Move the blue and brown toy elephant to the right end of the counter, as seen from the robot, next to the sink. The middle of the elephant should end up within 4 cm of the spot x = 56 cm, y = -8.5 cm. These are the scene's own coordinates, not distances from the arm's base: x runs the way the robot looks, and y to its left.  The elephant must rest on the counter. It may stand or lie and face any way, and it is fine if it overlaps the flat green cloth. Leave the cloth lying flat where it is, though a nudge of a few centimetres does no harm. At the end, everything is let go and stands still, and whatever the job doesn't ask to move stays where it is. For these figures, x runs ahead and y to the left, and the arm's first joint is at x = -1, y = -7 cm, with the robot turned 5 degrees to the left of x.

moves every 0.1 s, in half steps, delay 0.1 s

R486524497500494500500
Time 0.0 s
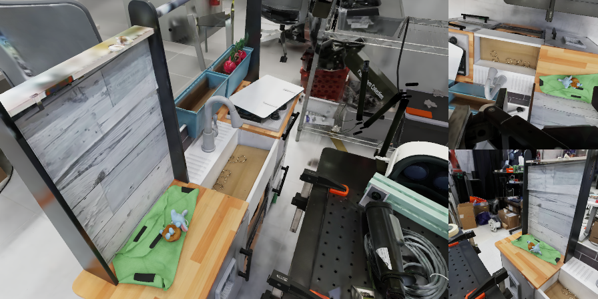C543 R538538369496598518475517405091e640458291

R471546492498488499500
R456570489498480499500
R445582485498476499500
R440588485496474498500
R455564490498480499500
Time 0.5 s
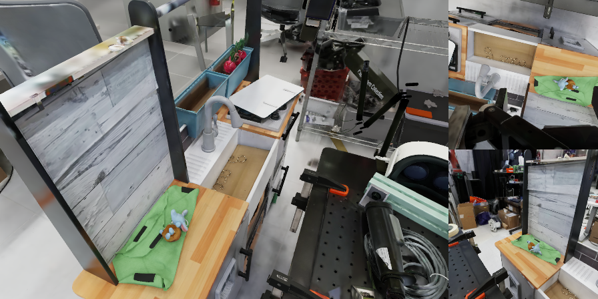C543 R533547368495598518482517403091e636456294

R454562492498478499500
R453562491498476499500
R446572488497474501500
R456558489497480501500
R455562490496480500500
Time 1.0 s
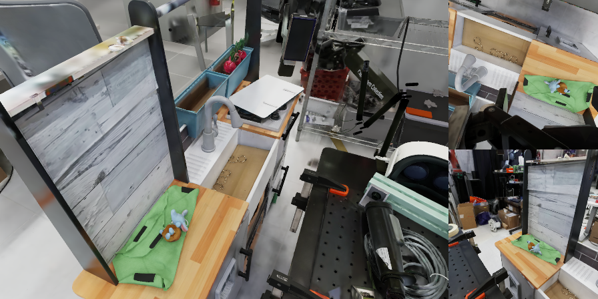C543 R525560366495598517494516402091e626455300

R451566490496478500500
R446574488496476500500
R455558490496480500500
R453562491496480500500
R448564491496478500500
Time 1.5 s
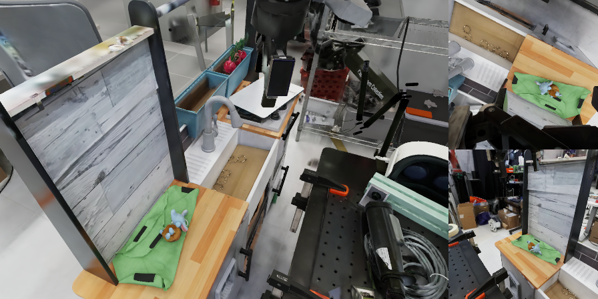C543 R518572363495599515506516401091e616455305

R439570491495476502500
R446554495496482500500
R444558496496482500500
R438562497496480500500
R433570495496476500500
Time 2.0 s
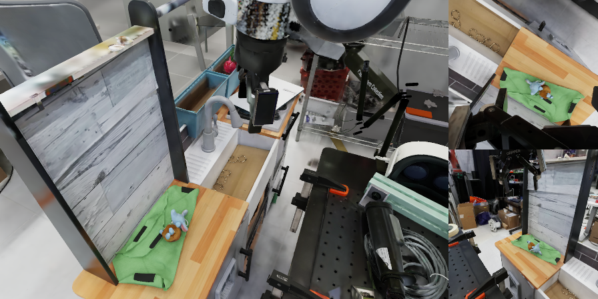C543 R512584361494599513517514402091e604456309

R445556497497480501500
R441560497497480501500
R437564495497478501500
R432572492497476501500
R443558493497482501500
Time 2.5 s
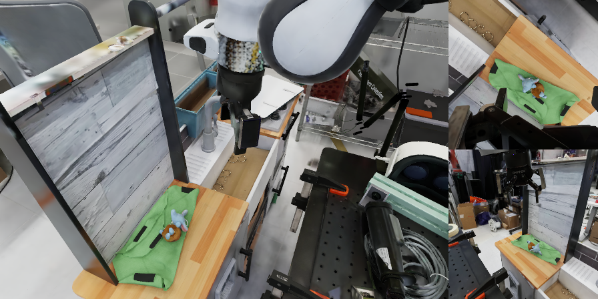C543 R504596359493599511529513405091e592460313

R440564494498482499500
R437566495498480499500
R431574494497476501500
R442558495497480501500
R439564496496480500500
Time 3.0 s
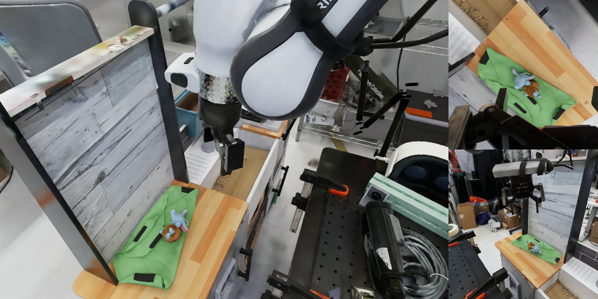C543 R498607357494599510539511409091e581465317

R438568497497480501500
R432574496497478501500
R444560500497482501500
R442566499497482501500
R437568499496480503500
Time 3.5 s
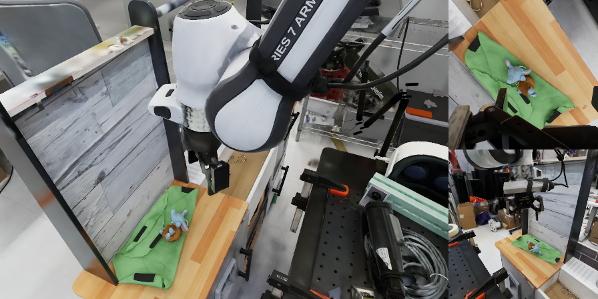C543 R490620355494600507550509414091e569474320

R431576498496476503500
R443560502496480503500
R441566501497480501500
R440566503497480501500
R439566500499480502500
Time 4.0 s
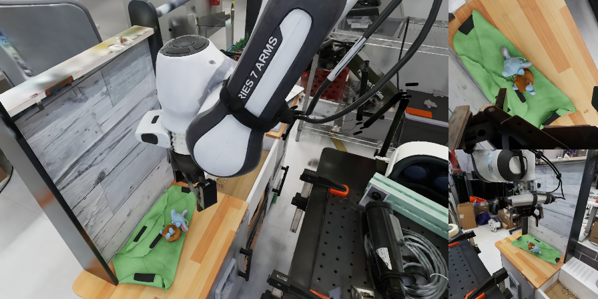C543 R483631353494600505559507419091e561483324

R443562502499480502500
R454544506499486502500
R460536508501486503500
R462528508501486503500
R465526507501486503500
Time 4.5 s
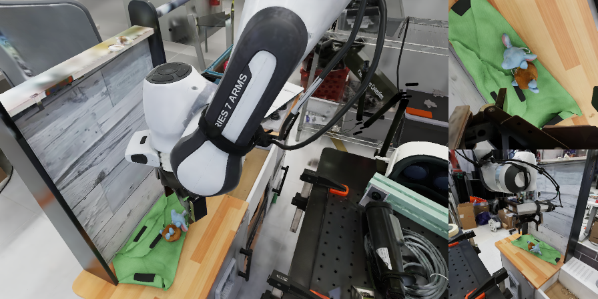C543 R476642351495600503565506425091e554492326

R468524506501488503500
R469522507499490502500
R471520508499490502500
R473518509499490502500
R476518508502490501500
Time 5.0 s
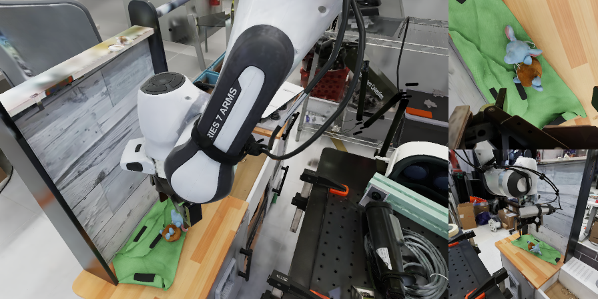C543 R473646351494600502569506427091e552496327

R478514507502492501500
R481510506502492501500
R483506507500494500500
R485502508502494501500
R486500506
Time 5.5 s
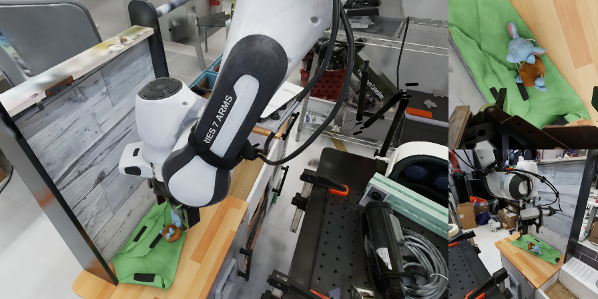C543 R472648351494600502570506429091e551499328

R487500507
R488500505
R490500506
R494500503
hold
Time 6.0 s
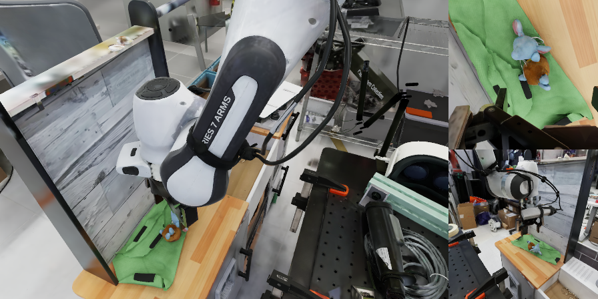C543 R470648351493600503571507430091e551499328

hold
hold
hold
R504500500
hold
hold
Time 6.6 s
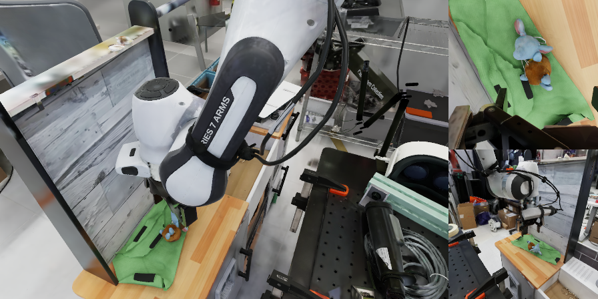C543 R470648352493600503572507430091e551500328

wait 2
R495528497
R490556497498498499500
R489558499
R487568500
R485568503
R484562505
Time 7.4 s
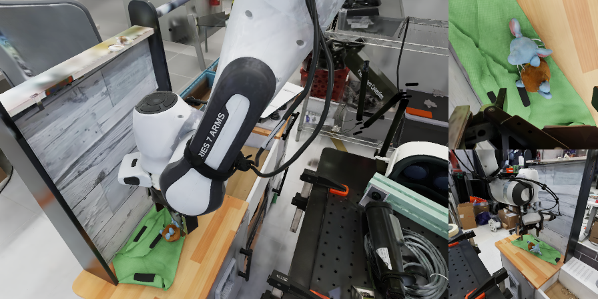C543 R470655351495600502572505431091e548505329

R482556504
R482548504
R482534504502498505500
R484528505
R485522503
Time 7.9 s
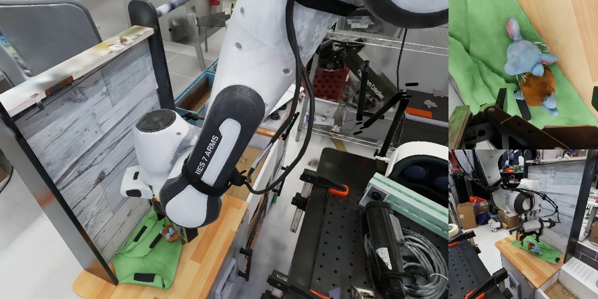C543 R470664351497600501572503431091e546513330

R485522503
R487524504
R487526504
R487524504
R487518504502500505460
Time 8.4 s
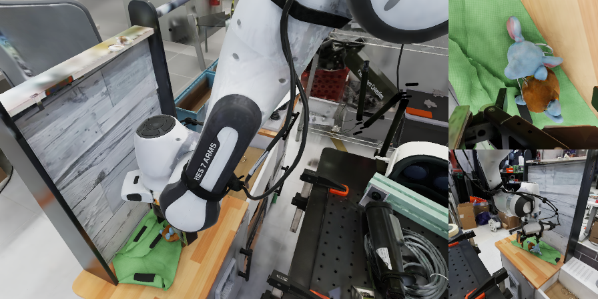C543 R469667351497600501573503431091e545516330

R487512504502500505460
R487508503502500505460
R489506503502500505460
R490504502502500505460
R493504501502500505460
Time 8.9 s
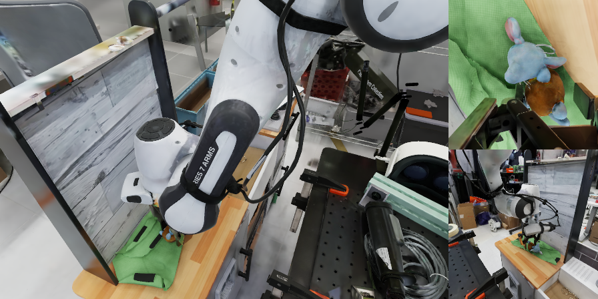C543 R469669351496600501573504431054e545518330

R495504502501500503460
R497502501501500503460
R499502502502500501468
R500500500502500501468
R502500501500500500468
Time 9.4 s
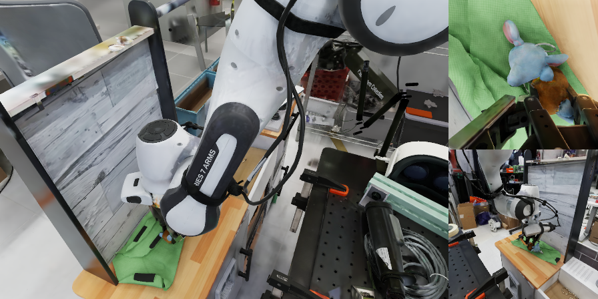C543 R467669351494600502572505431032e545519330

hold
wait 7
R504472500
R506444501
R534420522
R565400540
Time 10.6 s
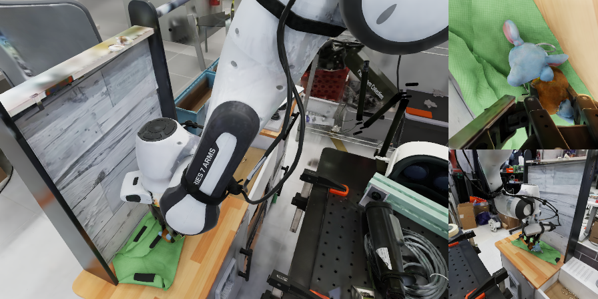C543 R467668352493600502572506431032e545517331

R591416554
R606438557499500497490
R608462552
R582476524
R573496520
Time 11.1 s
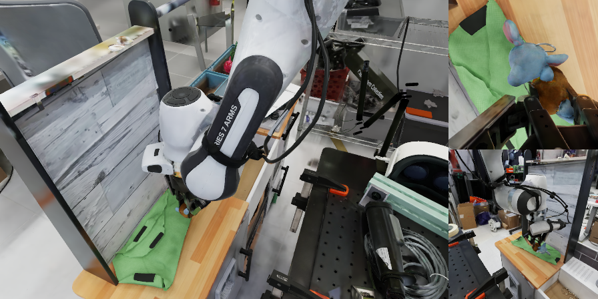C543 R479659364494600503572506431032e551507336

R567506519
R565514522
R555510520
R540520514
R524526506502498501490
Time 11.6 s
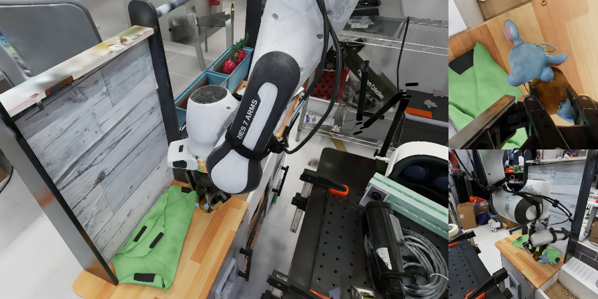C543 R490662370495600502572506431032e554506341

R513532500
R509532496
R504528497
R498524499
R495520502
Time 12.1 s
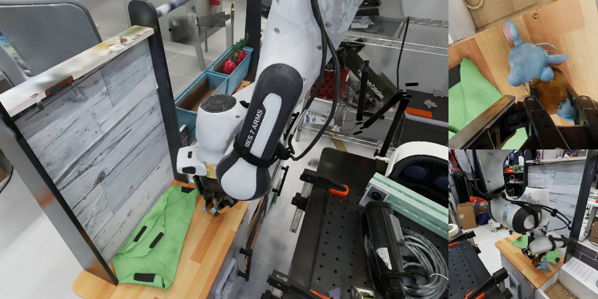C543 R494667370495600502573506431032e554509343

R491518504
R489520503
R489518503
R489514503
R490508502
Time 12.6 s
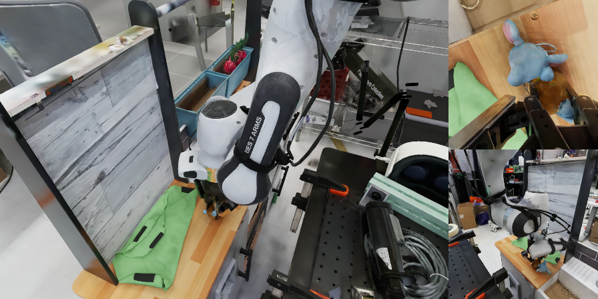C543 R494671370495600502573505431032e553512343

R490504502
R490500502
R490500502
R493500501
R496500500
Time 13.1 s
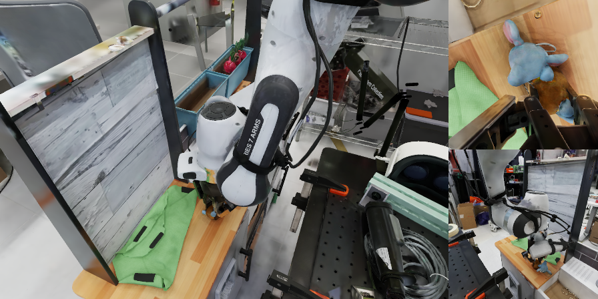C543 R494671370494600503573506432032e553513343

hold
hold
hold
hold
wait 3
R500500500500502500535
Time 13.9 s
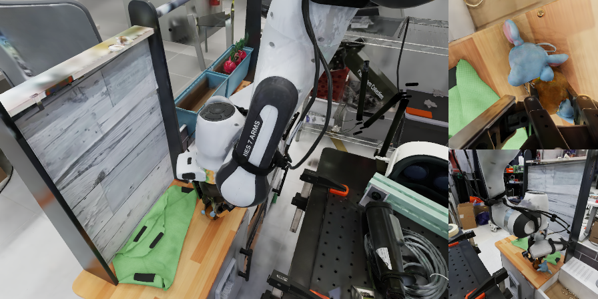C543 R493671371494600503573506432032e552513343

R500500500500502500535
R500500500500500500535
R500500500500500500527
R500500500500500500518
R500500500500500500509
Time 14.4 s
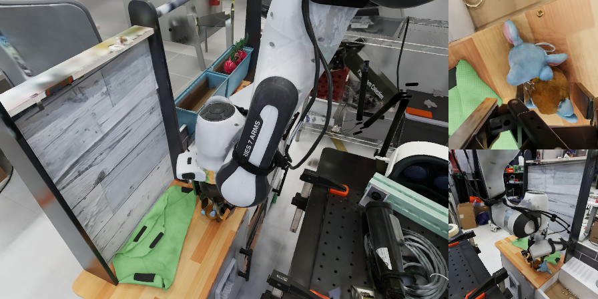C543 R493671371494600503573506432062e552513343

hold
hold
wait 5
R503478499500500500524
R503456499500500500524
R506416497500500500522
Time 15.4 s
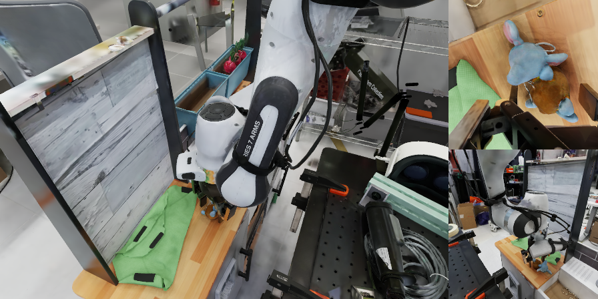C543 R493671371494600503573507432074e553512343

R512380495498500499512
R522360489
R532354481496500495500
R539388477495500493500
R541426476495500493500
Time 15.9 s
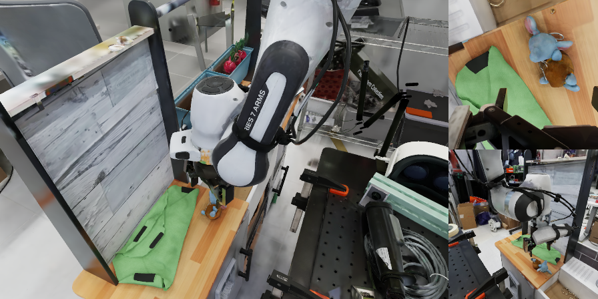C543 R489657373491599505573510432091e556502341

R540462475495500493500
R536482478494500495500
R531490480494500495500
R526488484494500495500
R520486488496500495500
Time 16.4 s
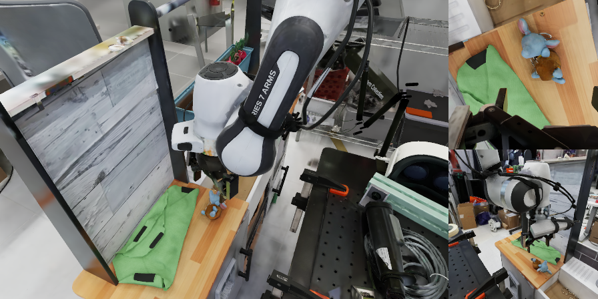C543 R492649371492600505573509432091e560495339

R513484493
R506488497
R504492497
hold
R500504500
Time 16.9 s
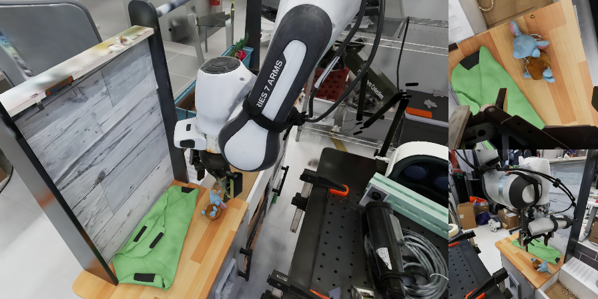C543 R495647370494600503573506432091e561492340

R499506502
R496506503
R496506503
R496506503
R496506503
R496506503
R496506503
R496506503
R496504503
R495504504
R494502503
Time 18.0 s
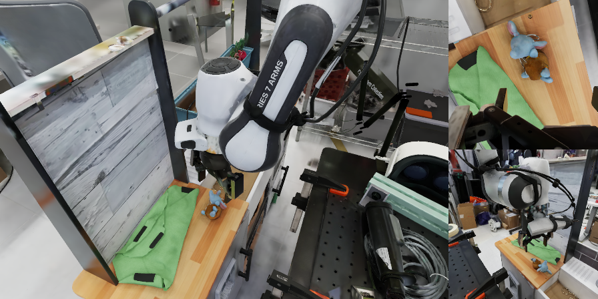C543 R495647369495600503573506432091e561492339

R494502503
R495502504
R496500503
hold
hold
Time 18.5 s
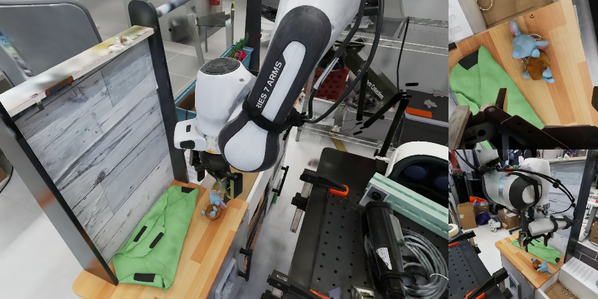C543 R495648370494600503573506432091e561493340

hold
hold
hold
hold
hold
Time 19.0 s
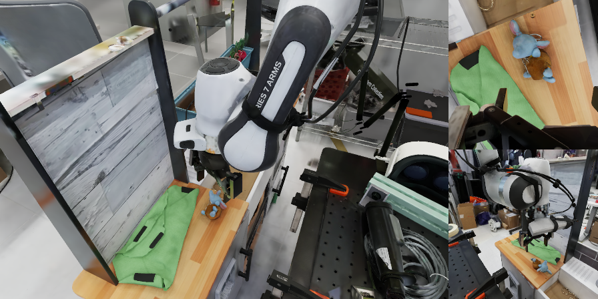C543 R494648370494600503573506432091e561493340

hold
hold
hold
hold
hold
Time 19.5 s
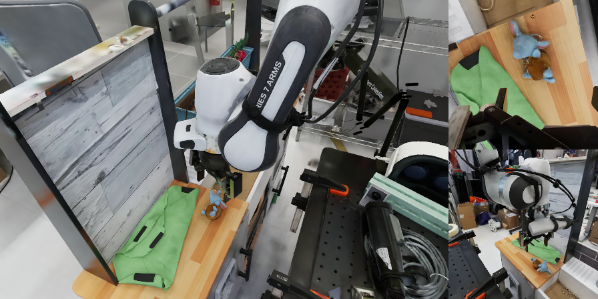C543 R494648370494600503573506432091e561493340

hold
hold
hold
hold
hold
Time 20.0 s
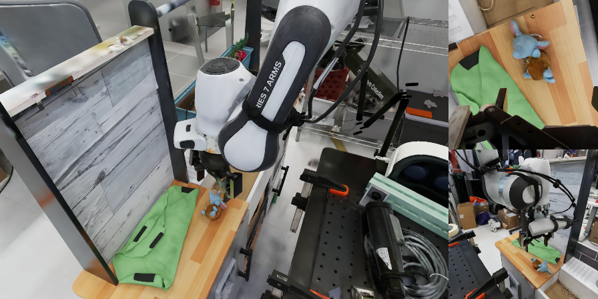C543 R494648370494600503573506432091e561493340

done
